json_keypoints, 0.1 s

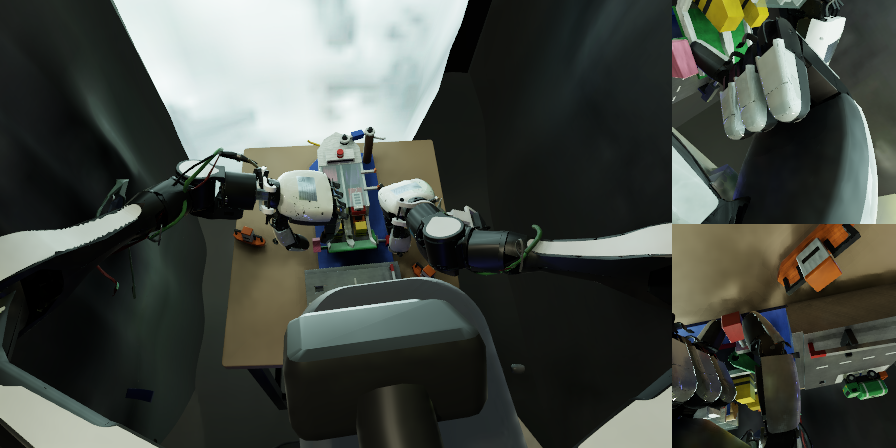R 418 -92 23, -11 56 -82, -99 -5 10, 17, tips 44 94 64, 45 51 70, 22 75 5, 35 74 -9, 46 75 -28. L 390 60 74, -62 -23 -75, 19 -97 15, 20, tips 40 -96 71, 39 -50 73, 22 -73 14, 35 -74 -2, 50 -73 -16. Camera 22 43 765, 51 -3 -86, -4 -100 1
{"right": {"points": [430.7, -159.7, 121.1, 435.8, -91.5, 20.8, 399.3, -93.4, 24.4], "thumb": [43.6, 94.3, 64.4], "index": [45.3, 51.2, 70.2], "middle": [21.7, 74.5, 5.1], "ring": [34.9, 74.4, -8.9], "little": [46.2, 74.7, -28.1]}, "left": {"points": [465.0, 87.6, 163.1, 393.8, 40.5, 76.5, 386.4, 79.0, 70.8], "thumb": [39.6, -96.1, 70.9], "index": [38.9, -49.8, 72.8], "middle": [21.9, -73.2, 13.7], "ring": [35.5, -73.9, -1.9], "little": [50.5, -73.2, -16.1]}}

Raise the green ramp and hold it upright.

{"right": {"points": [430.6, -157.6, 121.1, 427.2, -89.7, 21.7, 407.3, -90.9, 23.6], "thumb": [43.6, 94.4, 64.4], "index": [45.3, 51.1, 70.2]}, "left": {"points": [469.3, 86.6, 175.6, 399.2, 35.8, 89.1, 390.7, 82.4, 81.9], "thumb": [39.5, -97.1, 71.2], "index": [38.9, -49.4, 72.9]}}
